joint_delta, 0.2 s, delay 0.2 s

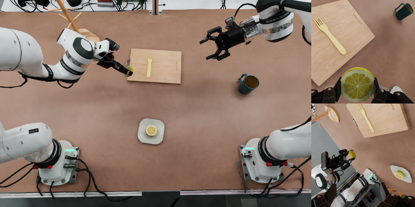R joints 5 -2 7 -133 69 106 -1, 427 -208 305, -18 87 -45, -51 -47 -72, 82. L joints 18 5 -51 -140 -68 145 69, 399 157 172, -5 -68 -73, -68 -51 53, 55. Camera -108 18 1029, 36 0 -93, -1 -100 0

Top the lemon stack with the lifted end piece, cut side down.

R560638565449825526323501 L530612490515184382850501
